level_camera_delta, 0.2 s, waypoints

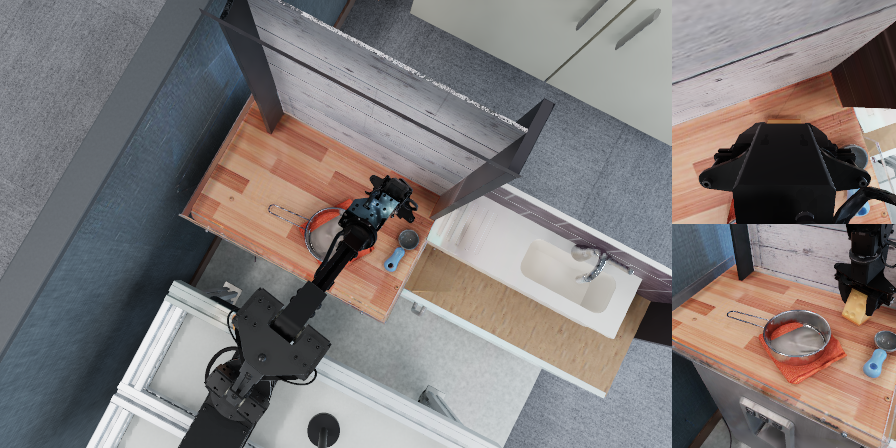R 98 865 126, 19 96 18, 67 0 -74, 37. Camera 902, 0 100 9, 100 0 0

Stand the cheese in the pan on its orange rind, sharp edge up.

R500480500499500500491
